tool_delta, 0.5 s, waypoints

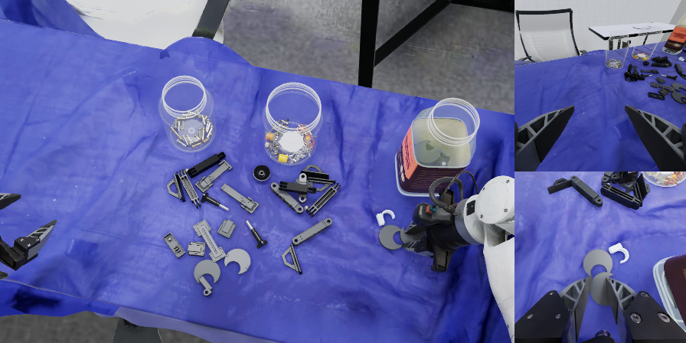R 287 1013 319, -42 90 10, 22 -1 98, 22. L -383 908 331, 49 57 66, 81 -1 -59, 80. Camera 1025, 0 91 41, 100 0 0

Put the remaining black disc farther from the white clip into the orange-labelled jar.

R500502500500501500485
